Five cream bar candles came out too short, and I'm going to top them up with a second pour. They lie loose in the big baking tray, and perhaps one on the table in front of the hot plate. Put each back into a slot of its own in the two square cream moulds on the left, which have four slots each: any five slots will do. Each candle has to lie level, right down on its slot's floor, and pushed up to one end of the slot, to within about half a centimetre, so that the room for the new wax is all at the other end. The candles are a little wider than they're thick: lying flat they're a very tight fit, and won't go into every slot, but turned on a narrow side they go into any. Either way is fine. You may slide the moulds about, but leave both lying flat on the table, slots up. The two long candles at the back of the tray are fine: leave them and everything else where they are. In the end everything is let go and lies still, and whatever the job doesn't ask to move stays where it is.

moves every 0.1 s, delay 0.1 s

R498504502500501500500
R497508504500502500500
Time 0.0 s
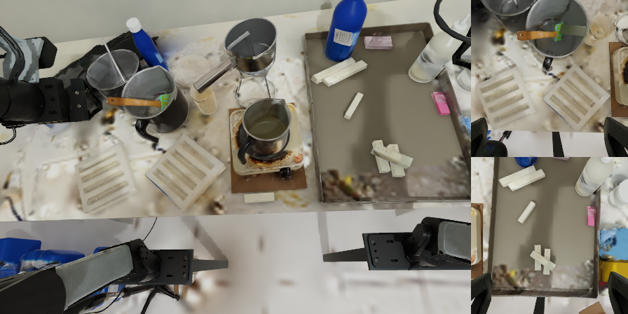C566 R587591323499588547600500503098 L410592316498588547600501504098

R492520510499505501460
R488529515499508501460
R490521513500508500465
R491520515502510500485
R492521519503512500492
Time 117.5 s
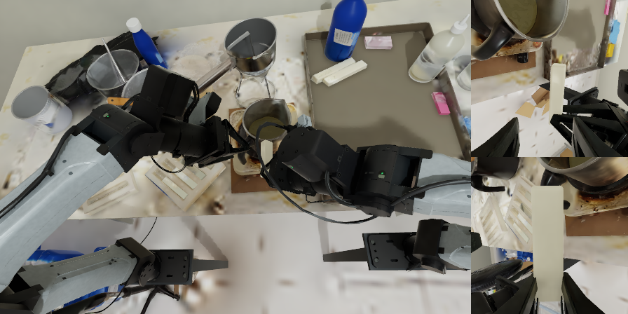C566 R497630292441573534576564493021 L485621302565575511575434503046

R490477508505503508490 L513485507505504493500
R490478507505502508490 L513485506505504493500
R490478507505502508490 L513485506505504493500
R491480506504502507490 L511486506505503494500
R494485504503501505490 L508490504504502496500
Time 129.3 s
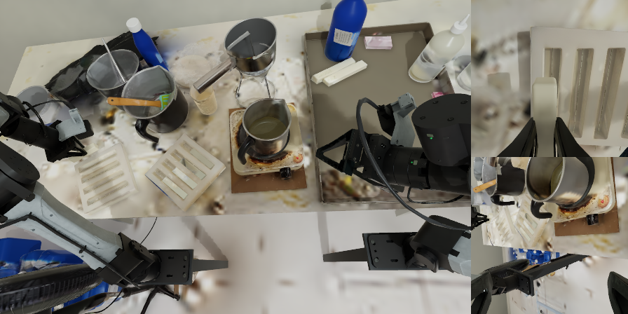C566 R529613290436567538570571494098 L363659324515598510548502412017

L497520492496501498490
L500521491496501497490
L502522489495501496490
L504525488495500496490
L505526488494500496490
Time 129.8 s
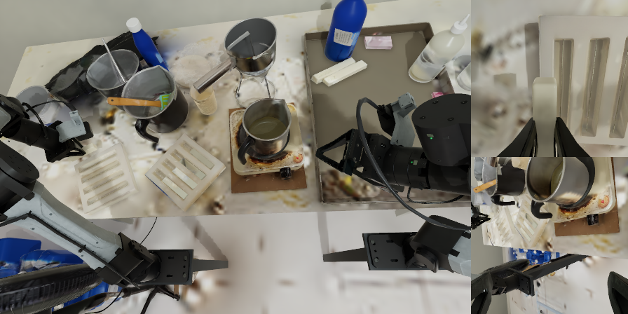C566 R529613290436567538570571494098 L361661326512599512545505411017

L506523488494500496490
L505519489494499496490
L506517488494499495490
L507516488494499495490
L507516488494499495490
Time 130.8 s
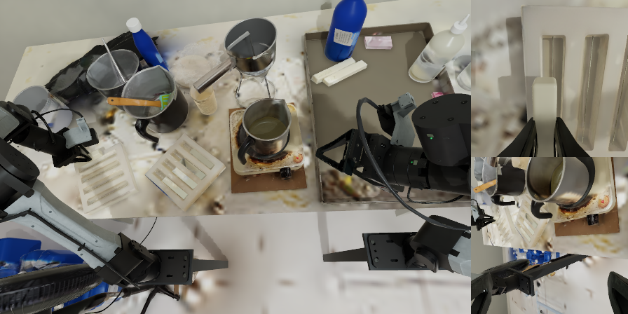C566 R529613290436566538570571494098 L361667323515599508545500411017

L502499498
L501498499
hold
hold
hold
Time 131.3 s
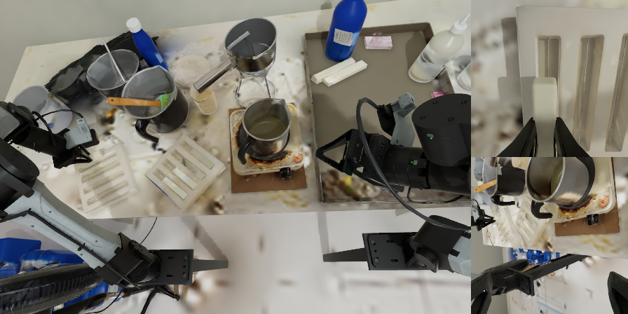C566 R529613290436566538570571494098 L362668322516599507545499411017

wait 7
L500501500
L500503500
L500506500
L499507501
L498508502501501501490
L497507503
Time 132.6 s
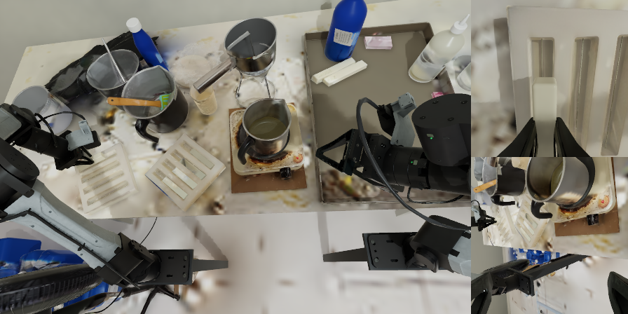C566 R529613290436566538570571494098 L363669321517598506545497411017

L497507504
L497507503
L498506503
L498506502
L498506502
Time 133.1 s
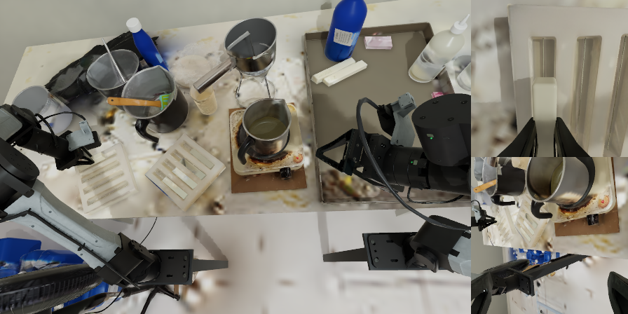C566 R529613290436566538570571494098 L363669321516598506545498411017

L498506502
L498505502
L499505501
L500505500
L500503500
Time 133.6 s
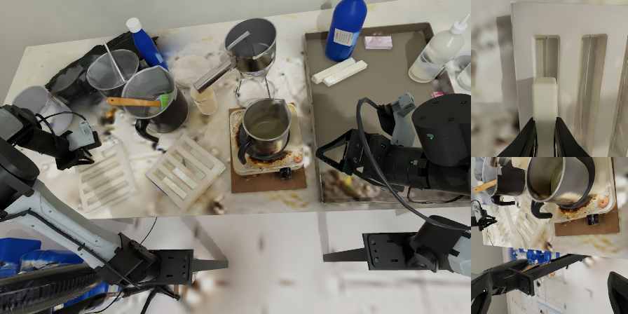C566 R529613290436566538570571494098 L362670322516599507545499411017

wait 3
L500501500
L500503500
L500506500
L500508500
L500507500
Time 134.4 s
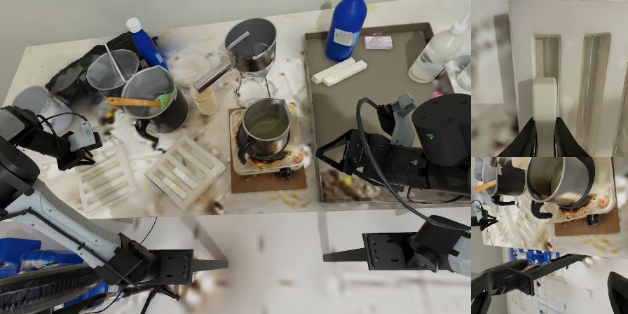C566 R529613290436566538570571494098 L362672322516598507545499411017

L499506500
L498505500
L497504499
L496503497
L494502496
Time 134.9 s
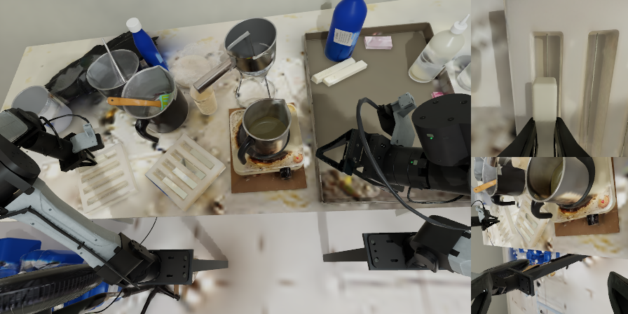C566 R529613290436566538570571494098 L362674322516598507545499411017

L492501496
L493500496
L494499498
L494499499
L494499499
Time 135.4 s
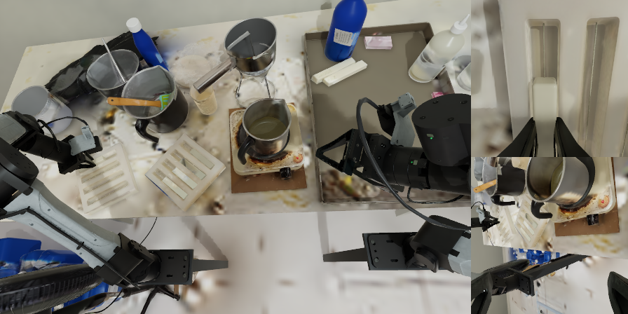C566 R529613290436566538570571494098 L361675321516598507544499410017

L494499499
L495498499
L495498499
L495499499
L497499500
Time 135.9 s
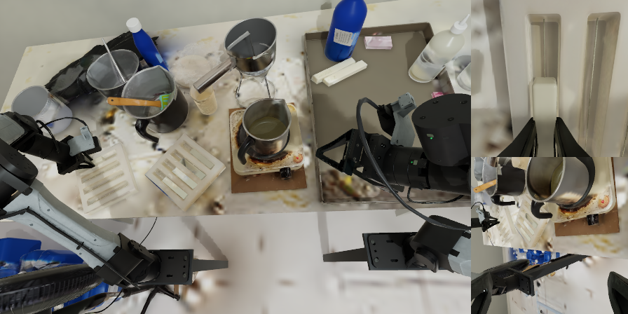C566 R529613290436566538570571494098 L360675321517598507545499410017

L498499500
L498499500
L498499500
L498499500
L498499500
L498499500
L498499501
L499499501
L498499501
L498499501
L499499501
L499499501
L499499501
L499499501
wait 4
L499499501500500501514
L499499501500500501513
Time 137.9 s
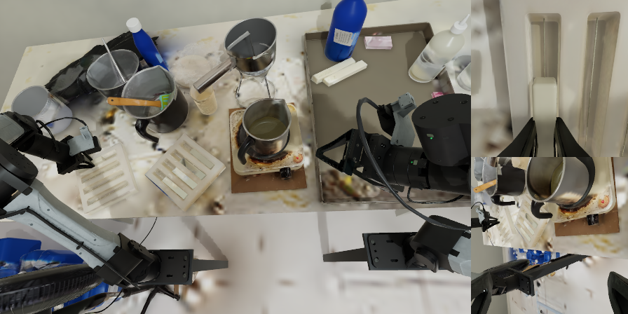C566 R529613290436566538570571494098 L360675320516598507545499411019

L499499501501500501511
L505500501
L508501500
L509500500500501497500
L509498500500501497500
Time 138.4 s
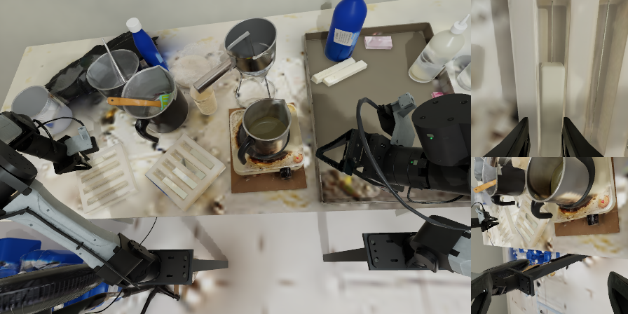C566 R529613290436566538570571494098 L357674320513599507545500411029

L508495500500501497500
L507487499
L507479498
L508469499501499498500
L508459500502497499500
L514452499503492499540
L521451496504487499540
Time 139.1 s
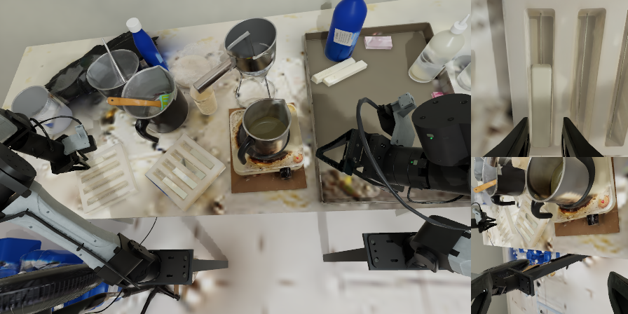C566 R529613290436566538570571494098 L359667319514599506547499412048

L530454492503481497540
L540459487503478495530
L543463487502475494521
L543464487503474494506
L541463488503473495500
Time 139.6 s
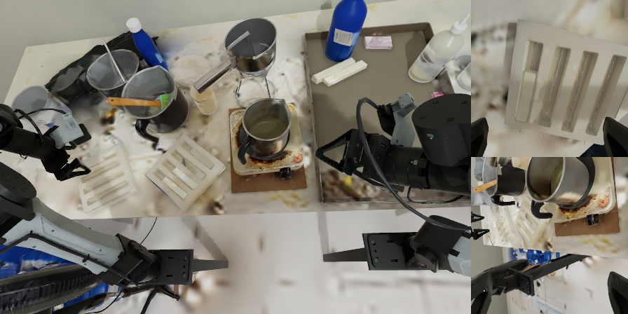C566 R529613290436566538570571494098 L370651315512598514568503426098

L540463487503472495500
L540464487503471495500
L540465487503471494500
L541467486503471494500
L540467485502471494500
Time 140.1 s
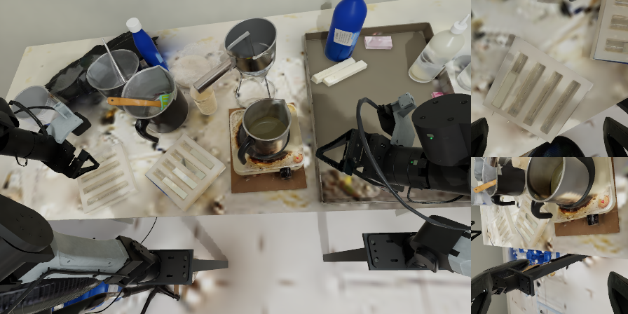C566 R529613290436566538570571494098 L384636310507597524587505452098

L540468485502471494500
L538468484502471494500
L534472484501472494500
L529476484500474495500
L520484487498479496500
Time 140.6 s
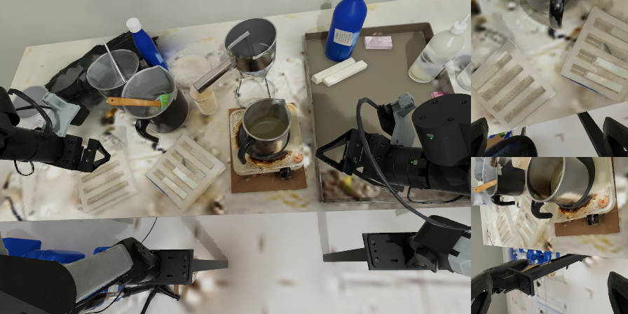C566 R529613290436566538570571494098 L399622306505595531598501480098

L512488491498483498500
L504492495499488499500
L500493499501493501500
L497492501502496502500
L497493502502498503500
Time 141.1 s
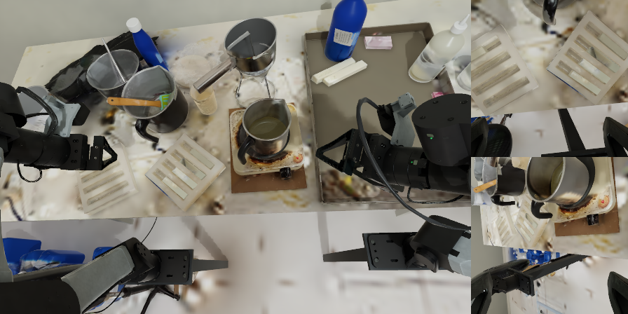C566 R529613290436566538570571494098 L403621303505596528600497493098

L497493502502499503500
L497493502502499503500
L498493502502499502500
L498495502
L499498501
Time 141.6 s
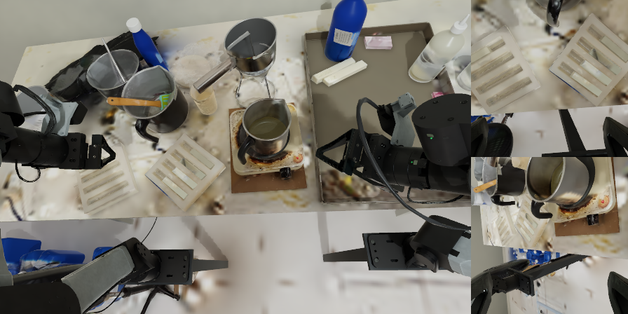C566 R529613290436566538570571494098 L403620303503596529600499495098

hold
hold
hold
hold
hold
